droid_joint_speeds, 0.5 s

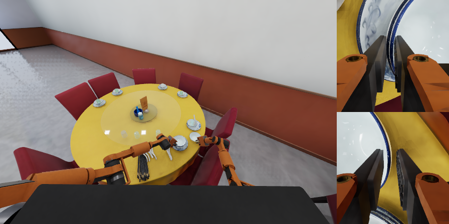R joints 124 -94 -70 -41 1 47 59, 616 -277 42, 48 11 -87, -85 -19 -50, 14. L joints -117 -111 146 -36 -8 39 -99, 565 -64 73, 33 -37 -87, 59 -63 50, 7. Torso joints 132. Base. Camera 54 3 958, 73 0 -68, 1 -100 1

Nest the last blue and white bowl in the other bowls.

[0.00, 0.00, 0.00, -0.03, -0.01, 0.03, 0.00, 1.00, 0.00, 0.00, 0.00, 0.00, 0.00, 0.00, 0.00, 0.99, 0.000, 0.000, 0.000, 0.000]
